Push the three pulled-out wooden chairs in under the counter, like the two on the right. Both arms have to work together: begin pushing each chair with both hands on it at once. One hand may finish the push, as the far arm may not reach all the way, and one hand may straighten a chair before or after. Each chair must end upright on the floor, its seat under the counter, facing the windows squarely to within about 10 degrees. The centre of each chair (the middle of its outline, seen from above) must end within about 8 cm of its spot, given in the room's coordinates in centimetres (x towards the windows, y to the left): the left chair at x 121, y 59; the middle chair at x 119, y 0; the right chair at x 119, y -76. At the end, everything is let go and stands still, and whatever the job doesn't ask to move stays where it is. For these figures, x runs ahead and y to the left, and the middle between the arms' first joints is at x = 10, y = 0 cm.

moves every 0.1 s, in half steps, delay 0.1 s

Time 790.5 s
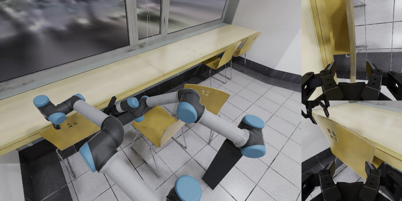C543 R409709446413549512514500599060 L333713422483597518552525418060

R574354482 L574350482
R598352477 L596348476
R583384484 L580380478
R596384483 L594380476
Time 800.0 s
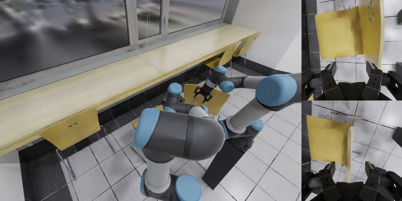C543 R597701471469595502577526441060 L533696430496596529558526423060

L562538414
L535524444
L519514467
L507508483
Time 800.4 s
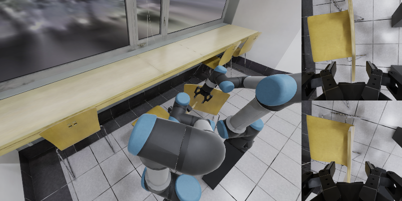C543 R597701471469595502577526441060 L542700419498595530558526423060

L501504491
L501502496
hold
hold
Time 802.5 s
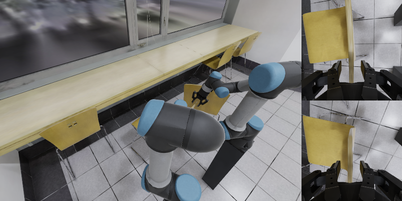C543 R594715474470595502576526441040 L541715421498595531558526423040

R492538501500500500480 L491538509498500499480
R492526501500500500480 L491526509498500499480
R490516503497500500480 L490516507500500500480
R489510505 L489510509
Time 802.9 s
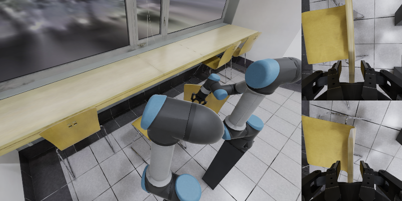C543 R593719474469595502576526441033 L540719422498595530558526423033

R485506507497500500493 L488504513500500500495
R483502510 L487502515
R481500513 L482500519
R478500516 L479500522
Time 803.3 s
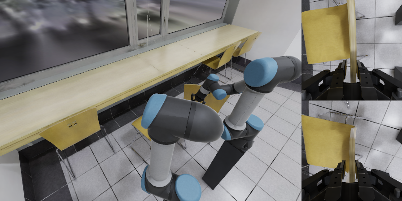C543 R592720475469595502576525441020 L538720422498595530558526423020

R473498520 L475500524
R471498523 L473500527
R467498525 L469500529
R463498528 L465500531
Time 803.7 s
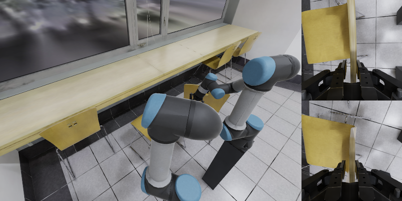C543 R589720477469595501576525440020 L536720425498595530558526423020

R462500529 L463500535
R461500531 L460500535
R459500532 L460500535
R459500532 L460500535
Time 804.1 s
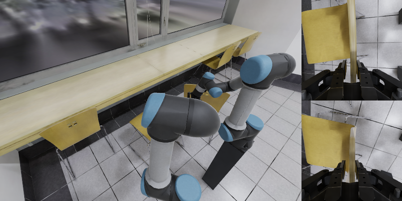C543 R585720480469595501576525440020 L532720428498595530558526423020

R459498532 L460500535
R461498531 L460500535
R461498531 L460502535
R461500531 L460502535
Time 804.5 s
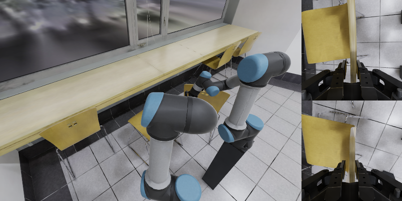C543 R581720484469595501576525440020 L528720431498595530558526423020

R461500531 L460502535
R461500531 L460500535
R461500531 L460500535500502500500
R461500531500502500500 L460500535
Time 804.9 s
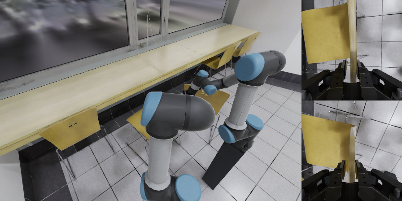C543 R576720487469595501576525440020 L523720435498595530558526423020

R461500531 L458500534
R461500531 L460502535
R461500531 L458502534
R461500531 L458502534
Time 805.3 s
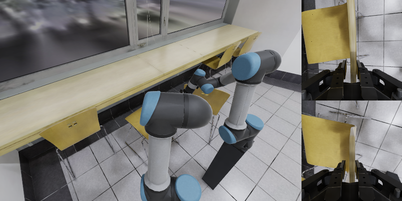C543 R571720491470595501576525440020 L518720439498595530557526422020

R460500528 L458502534
R460500528 L458502534
R460500528 L458502534
R460500528 L458502534
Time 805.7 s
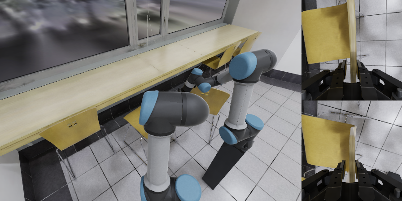C543 R567720494470595502576525440020 L514720443498595530557526422020

R461500531 L460500535
R462500529 L460500535
R462500529500502500500 L460500535
R460500528 L460500535500502500500
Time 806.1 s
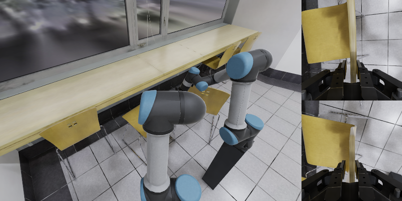C543 R562720498470595502576525440020 L509720447498595530557526422020

R460500528 L458502534
R460500528 L458502534
R460500528 L458502534
R460500528 L458502534
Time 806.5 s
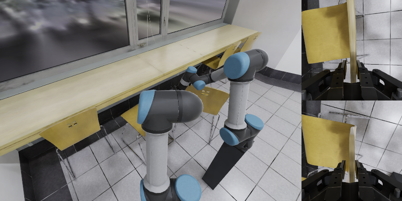C543 R558720502470595502575525439020 L504720450498595530557526422020

R460500528 L458502534
R461502526 L459502532
R461502526 L458502534
R461502526500502500500 L458500534
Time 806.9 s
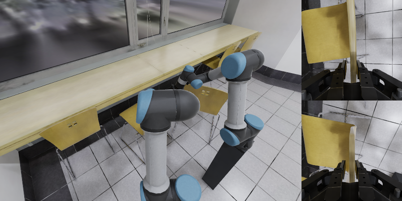C543 R553719505470595502575525439020 L499720454498595530556526422020

R461502526 L458500534500502500500
R461500526 L458500534
R461500526 L458502534
R461500526 L458502534
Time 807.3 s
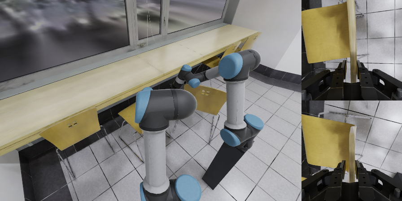C543 R550719508470595502575525439020 L495720457498595530556526421020

R461500526 L458502534
R461502526 L458502534
R461502526500502500500 L458502534500502497500
R461502526 L458502534
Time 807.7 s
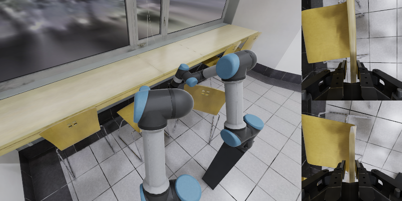C543 R545719512470595503575525439020 L490720461498595530556526421020

R461502526 L457502533
R461502526 L457502533
R461502526 L457502533
R461500526500502500500 L457502533500502500500
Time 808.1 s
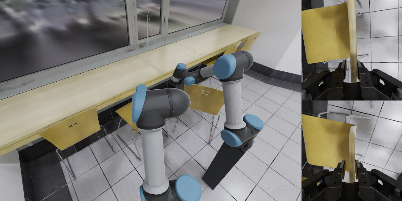C543 R540719515470595503574526438020 L486721465500595530555525421020

R461500526 L457502533
R462500525 L458502531
R462502525 L458502531
R462502525499502502500 L458502531
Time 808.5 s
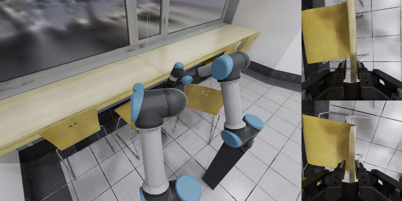C543 R536719518470595503574526438020 L481721468500596530555525420020

R462502525 L457502533500502500500
R461502524 L457502533
R461502524500502500500 L457502533
R460502525 L457502533
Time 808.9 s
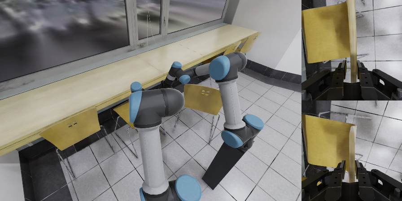C543 R532719521469595503573526437020 L476721472500596530554525420020

R460502525 L457502533
R461502524500502500500 L458504531501502498500
R461502524 L458504531
R462502525500504500500 L458504531
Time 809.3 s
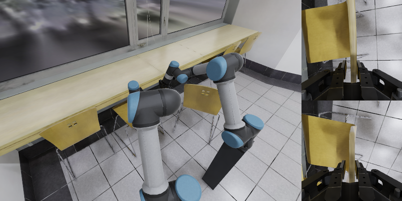C543 R528719524470595504573526437020 L472721475500596530554525420020

R461502524 L457502533500504500500
R461500524 L455502532
R461502524 L455502532
R461502524 L455504532
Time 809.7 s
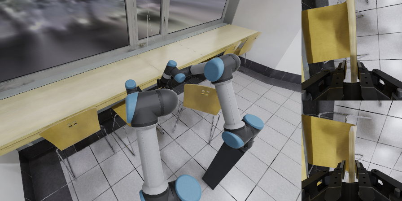C543 R523719527470595504572526436020 L467721479500595530553525419020

R461502524497502500500 L455504532
R464502523 L458504531
R464502523 L458504531501502498500
R462502522 L458504531
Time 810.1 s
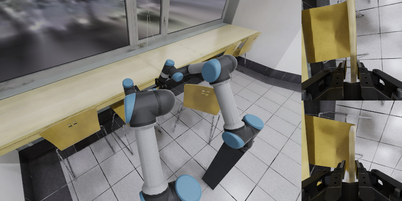C543 R519719530470595504572526435020 L462721482500596530552525418020

R462502522500502500500 L456502530
R462502522 L456502530500504500500
R462502522 L456502530
R462502522500504500500 L456504530
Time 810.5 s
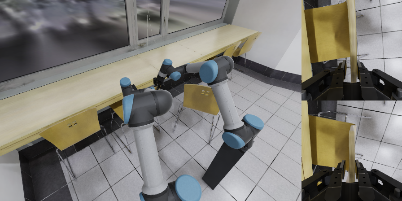C543 R515719533470595504571526434020 L457721486501595530551525418020

R462502522 L455504532
R462502522 L456504530
R462502522 L456504530500502500500
R463502520 L456504530
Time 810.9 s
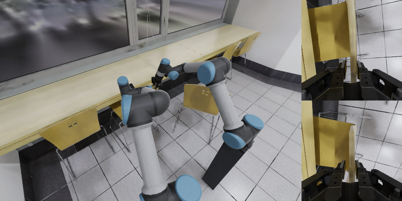C543 R510719536470595505570526434020 L452721489501596530550525417020

R463502520500502500500 L457504528
R464502519 L459504527501504498500
R467502518 L462504525
R469504515500504500500 L466504523
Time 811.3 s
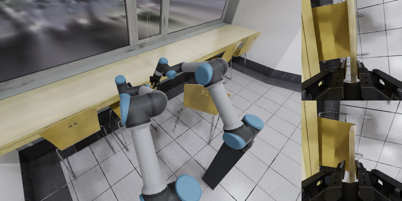C543 R506719539470595505570526433020 L448721493501596530550525417020

R472504515 L468504521
R475504511 L472504519
R477502511 L473504517
R480502510 L476504517
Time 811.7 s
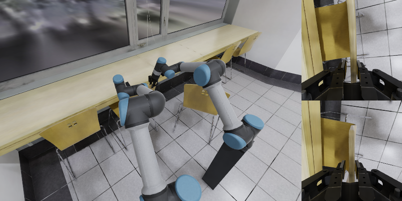C543 R503719541470595506569526432020 L444721495502595530549525416020

R481502509 L477504515
R483504507 L478504514
R485504507 L482504512500502500500
R485504507 L483504510
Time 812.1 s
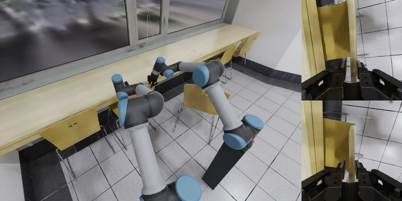C543 R501719542470595506569526432020 L442721497502595530549525416020

R486504505 L483504510
R488504503 L484504508
R488504503497502500500 L485504507
R490504503 L485504507
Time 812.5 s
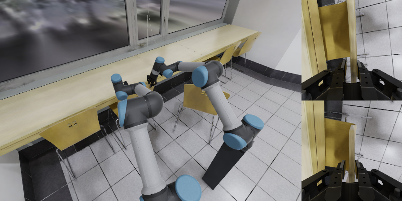C543 R500719543470595506569526432020 L441721498502595530548525416020

R490504503 L488504506
R490504503 L488504506
R490504503 L488504506
R492504501 L488504506
